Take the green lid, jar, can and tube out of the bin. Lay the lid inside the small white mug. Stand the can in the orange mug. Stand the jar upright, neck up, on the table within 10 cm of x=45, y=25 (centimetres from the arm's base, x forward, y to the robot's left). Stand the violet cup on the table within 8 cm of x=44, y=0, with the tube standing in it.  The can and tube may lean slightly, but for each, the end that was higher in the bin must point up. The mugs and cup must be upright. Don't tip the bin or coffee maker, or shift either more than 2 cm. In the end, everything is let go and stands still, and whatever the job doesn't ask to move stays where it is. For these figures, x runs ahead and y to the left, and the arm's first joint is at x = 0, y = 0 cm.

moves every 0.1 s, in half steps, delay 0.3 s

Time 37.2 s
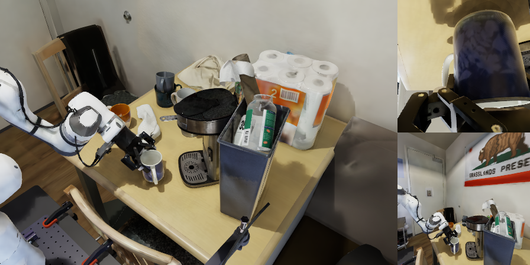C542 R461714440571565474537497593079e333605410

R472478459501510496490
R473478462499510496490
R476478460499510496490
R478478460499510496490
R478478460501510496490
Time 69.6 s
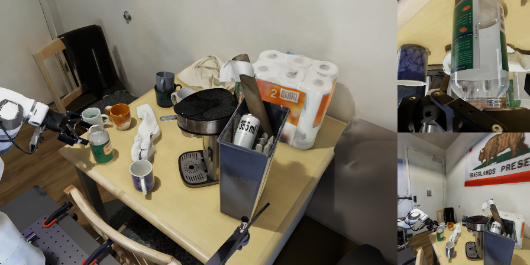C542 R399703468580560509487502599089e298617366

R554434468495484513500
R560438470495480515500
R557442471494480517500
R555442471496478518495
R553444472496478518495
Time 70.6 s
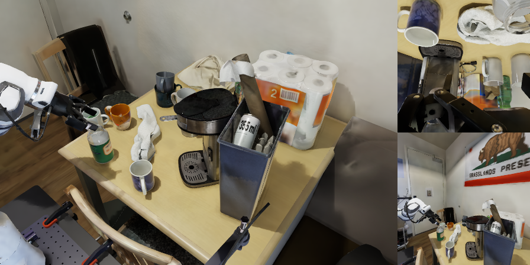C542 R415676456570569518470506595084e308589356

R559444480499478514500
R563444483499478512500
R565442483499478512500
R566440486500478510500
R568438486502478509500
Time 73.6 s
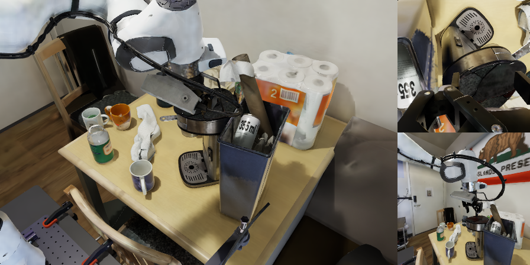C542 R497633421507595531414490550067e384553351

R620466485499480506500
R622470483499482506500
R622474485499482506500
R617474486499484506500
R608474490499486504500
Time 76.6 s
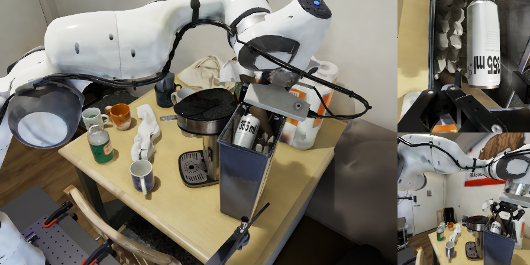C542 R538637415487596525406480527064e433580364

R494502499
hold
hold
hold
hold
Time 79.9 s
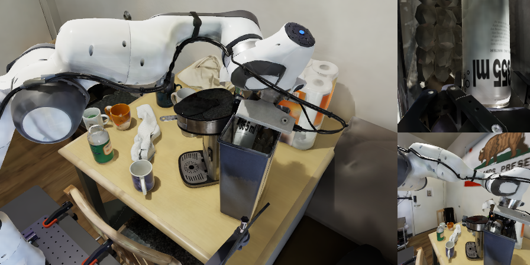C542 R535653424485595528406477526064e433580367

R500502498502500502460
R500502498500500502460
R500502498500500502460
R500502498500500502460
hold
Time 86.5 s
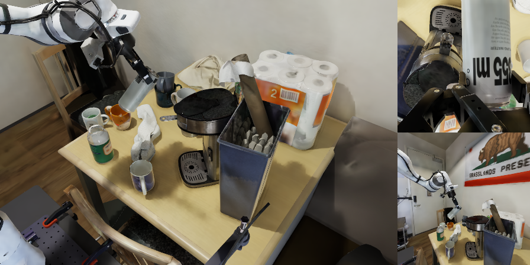C542 R458636460540591511458508590055e367553355

R459516569505524487490
R459516569505524487490
R460516571505524487490
R460518573505524487490
R459520575505524487490
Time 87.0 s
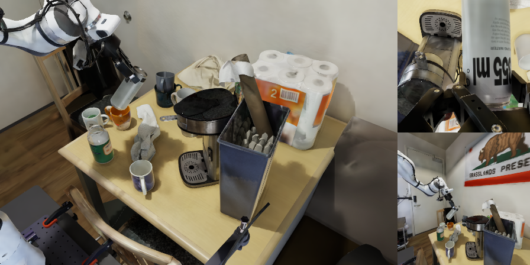C542 R448642472549587506471509595055e372554360

R459522579505524487490
R456526583504524489490
R453528586504524489490e578548592
R451530586505524487490e560556603
R452530584504524482490
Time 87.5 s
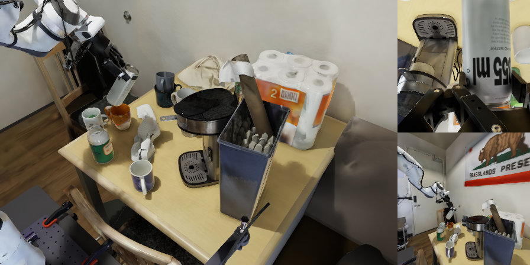C542 R439648484558582500487509599055e385557370

R452530582503524476490
R452528582502524472490
R452528580502522464490
R450526579501522457490
R452522572500522453490
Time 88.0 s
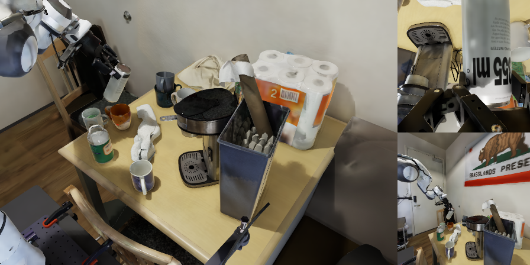C542 R429655497565575494502506600055e395567387

R455518568498522451490
R461524559498518453490
R469526551497516456490
R477522540499512465490
R488516528499510477490
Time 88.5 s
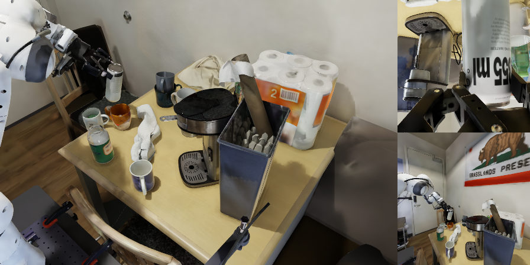C542 R421662509582555485516503599055e390584409

R493508521501506486490
R499500514500504492490
R498494510499502494490
R496490507499502494490
R494490507499500494490
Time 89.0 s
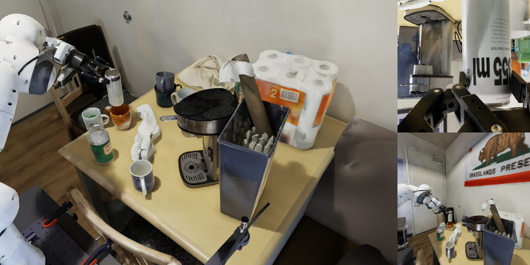C542 R417671514589540479523501597055e382600420

R492492507499500494490
R492494507
R495488505
R495482505
R495476505
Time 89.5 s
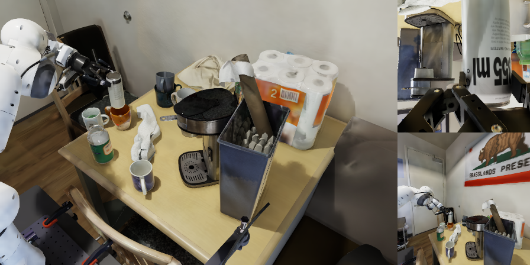C542 R417674514589539477524501597055e381604422

R495474505
R495472505
R495476505
R496482501
R500486500
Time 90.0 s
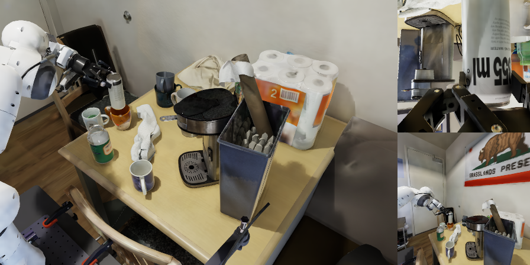C542 R417675514589539477525501597055e381605423

R502492498
R504494499
R504496499
hold
hold
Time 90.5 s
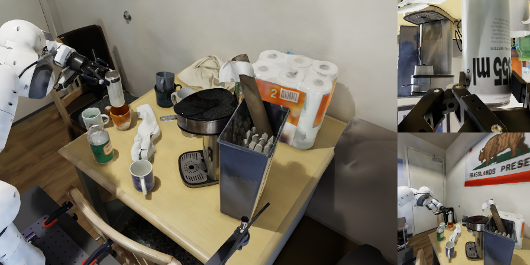C542 R416672515590537478524500597055e379605423

R498504498
R498504498
R498504498
R498504498
R498504498
R500504498
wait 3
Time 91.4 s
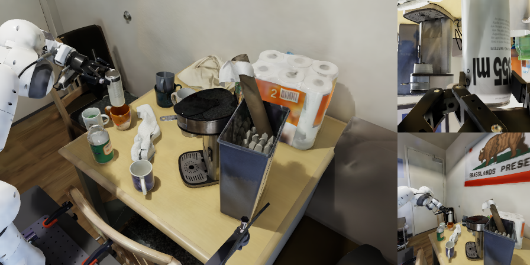C542 R416672515590537478524501597055e379605422

hold
hold
hold
hold
hold
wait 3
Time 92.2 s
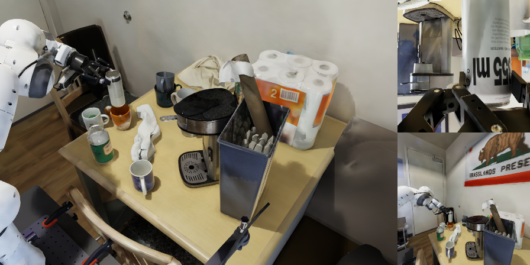C542 R417672515590537478524501597055e379604422

R496516499502500498490
R496532499501500496490
R496550499
R498564502
R501574504
R503576507
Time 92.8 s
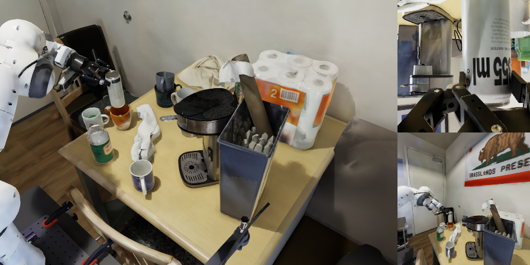C542 R416674515590537478523501597055e379605423

R504576509
R504572511
R505550515501502494490
R503544517501502494490
R502538519502500492490
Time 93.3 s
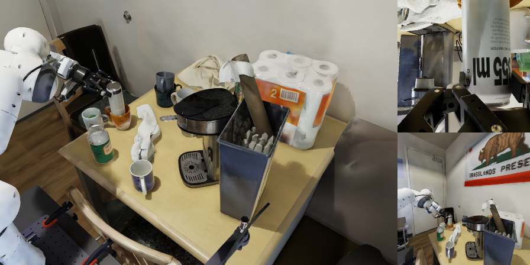C542 R416686513590538478523501597055e380609424

R500536520502500492490
R500534518502500492490
R500530518502500492490
R500526518502500492490
R500522518502500492490
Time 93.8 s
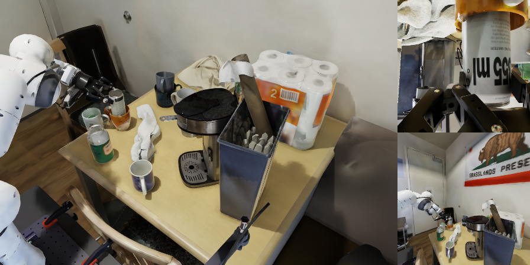C542 R416694513590538477524501597055e380614425

R500522518502498492490
R500518518502498492490
R501516516500498492490
R501514516500500492490
R501510516500500492490
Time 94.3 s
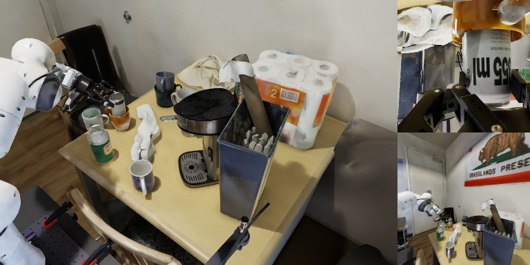C542 R416698513589538477524501597055e379617426

R501508516500500492490
R501506516500498492490
R499504514500498492490
R499504514500498492490
R501502515499500494490
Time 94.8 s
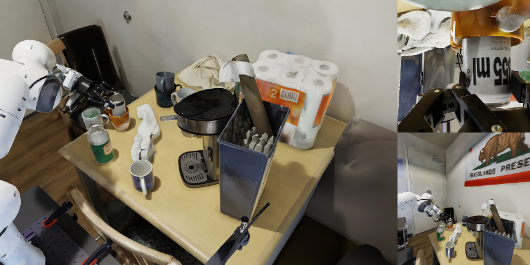C542 R416700513590538477524501597055e379618426

R501502513501500496525
R504502509500502498525
R507502508502502500525
R507500504500502502519
R505492503500500500510
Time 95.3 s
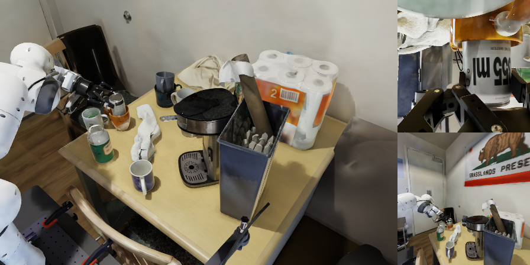C542 R415700514591535478523500597058e377621427

R502488500
R500488500
R498490498
R497492497
R497492495
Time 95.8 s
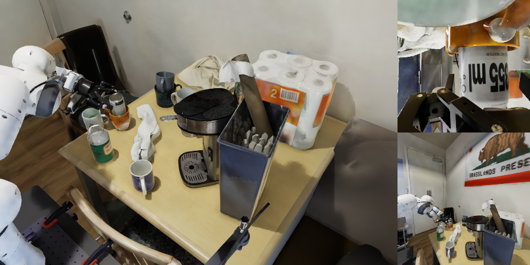C542 R417701515591535477524500597080e377623427

R497492495
R499494496
R499496494
R499500494
R501500494
R503502495
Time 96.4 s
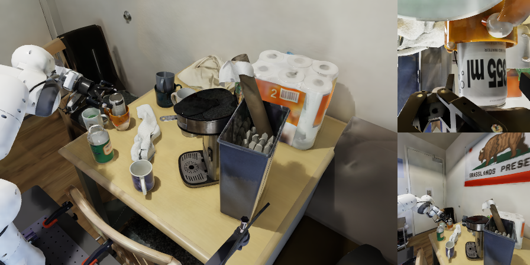C542 R416700516591535478524499597080e376623427

R503502497
R505502497
R505500497
hold
hold
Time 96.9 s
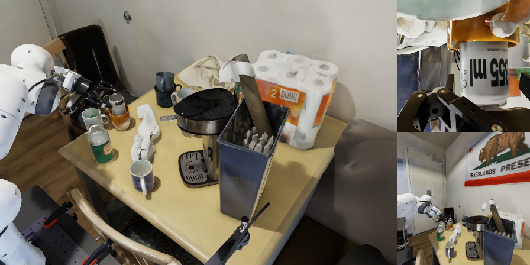C542 R416700515591535478523500597080e377622427

hold
R496502499
R496502499
R496502499
R498502502
hold
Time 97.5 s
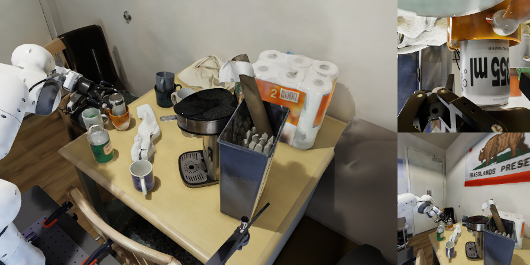C542 R417700515591535478523500597080e377621427

hold
R478494506
R461488510
R442476514
R429464518
R433448516496496501500
R444436515493494503500
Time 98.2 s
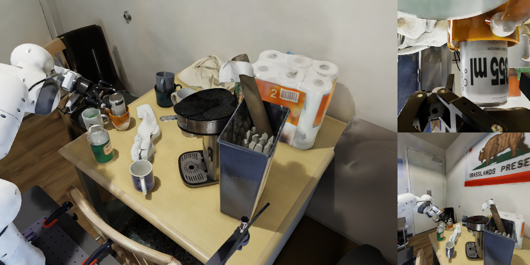C542 R414699515591535479523500597080e376621427

R465422509489488504500
R484408507489486504500
R498400498487482503500
R504398489485478503500
R514404474484474507500
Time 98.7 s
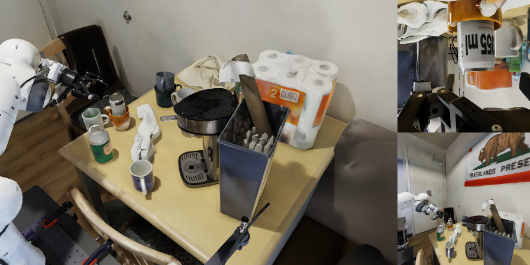C542 R403689519592535483518499598080e371617426

R522412464486472509500
R532424447485470513500e553342415
R537434432486470517500e552340399
R542440419486470517500
R543444411486470517500
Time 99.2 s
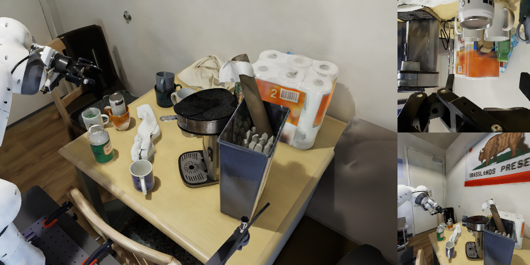C542 R403671517593536491507505600080e376599420

R546448410486470517500
R546450410486470517500
R547450412486470517500
R547448416488470516500
R546446420489470514500
